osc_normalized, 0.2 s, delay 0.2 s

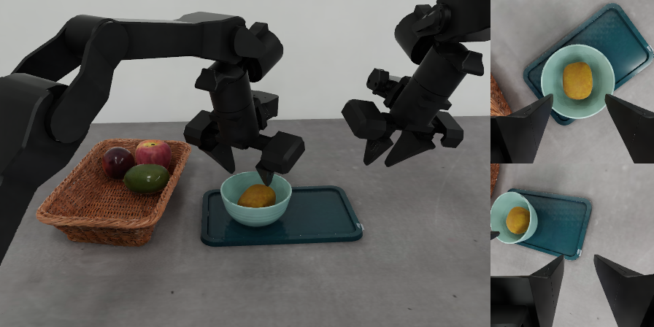R 401 -214 132, 25 29 -92, 25 -94 -23, 37. L 417 -9 104, 25 -18 -95, -61 -80 -1, 66. Camera -210 29 458, 88 -5 -47, -5 -100 0

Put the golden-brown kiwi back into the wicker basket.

[0.000, 0.000, 0.000, 0.000, 0.000, 0.000, 0.14, 0.041, -0.036, -0.149, 0.000, 0.000, 0.000, -0.53]
